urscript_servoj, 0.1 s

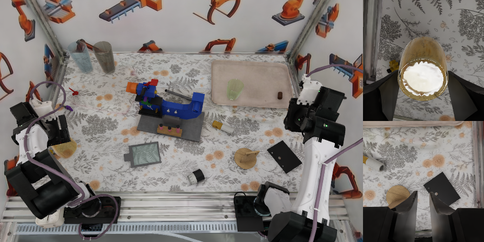R joints -23 54 60 -52 -13 -13, 238 -374 233, 71 -6 -71, -9 -100 0, 17. L joints 36 74 44 -31 9 20, 235 455 80, 48 13 -87, 27 -96 0, 68. Camera -172 7 954, 49 -2 -87, -1 -100 2
servoj([-0.3939, 0.9413, 1.0509, -0.9099, -0.2234, -0.2245]) # right
rq_move(210) # right
servoj([0.6304, 1.2991, 0.7656, -0.5461, 0.1592, 0.3474]) # left
rq_move(74) # left

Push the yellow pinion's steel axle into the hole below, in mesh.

rq_move(213) # right
servoj([0.6088, 1.2859, 0.8311, -0.6585, 0.1390, 0.3109]) # left
rq_move(183) # left
